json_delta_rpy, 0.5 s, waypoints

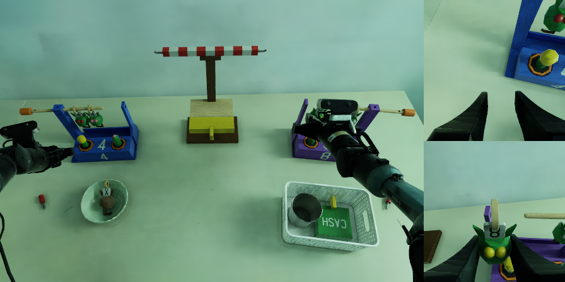R 484 -283 181, 88 4 -47, 0 -100 -9, 36. L 405 439 120, 53 19 -83, 30 -95 -3, 35. Camera 16 -12 766, 56 1 -83, 0 -100 -2

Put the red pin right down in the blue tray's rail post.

{"right": {"position": {"x": 41.7, "y": -35.3, "z": -50.8}, "rotation": {"roll": -4.7, "pitch": -3.9, "yaw": -6.8}, "grip": 0.29}, "left": {"position": {"x": -38.1, "y": 31.5, "z": -36.0}, "rotation": {"roll": -6.1, "pitch": 16.8, "yaw": 5.9}, "grip": 0.34}}
